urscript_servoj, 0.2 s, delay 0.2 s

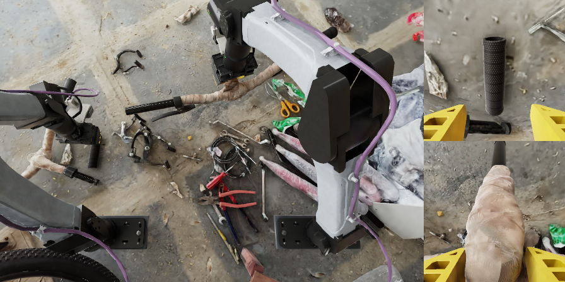R joints 27 133 114 -65 1 9, 421 -55 252, 9 3 -100, 32 -95 0, 43. L joints 24 120 53 -20 -6 25, 277 419 110, 0 13 -99, -1 -99 -13, 48. Camera 84 0 799, 26 0 -97, 0 -100 0
servoj([0.4740, 2.3247, 1.9845, -1.1375, 0.0099, 0.1534]) # right
rq_move(136) # right
servoj([0.4249, 2.0889, 0.9172, -0.3424, -0.1131, 0.4415]) # left
rq_move(123) # left

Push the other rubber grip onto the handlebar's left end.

rq_move(255) # right
servoj([0.4472, 2.1903, 0.9376, -0.2604, -0.1067, 0.4673]) # left
rq_move(126) # left
